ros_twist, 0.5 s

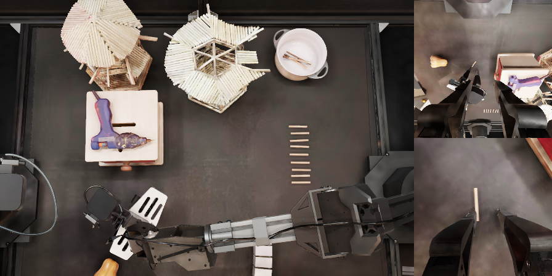R -25 160 19, 27 37 -89, 84 -54 3, 26. L 12 316 246, 1 -26 -97, 100 2 1, 32. Camera -2 -3 871, 16 -1 -99, -1 -100 1

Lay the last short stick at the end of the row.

right_twist: {linear: {x: -0.002, y: 0.005, z: -0.008}, angular: {x: 0.01, y: 0.00, z: 0.00}}
right_gripper: {position: 0.026}
left_twist: {linear: {x: 0.000, y: 0.000, z: 0.000}, angular: {x: 0.00, y: 0.00, z: 0.00}}
left_gripper: {position: 0.032}
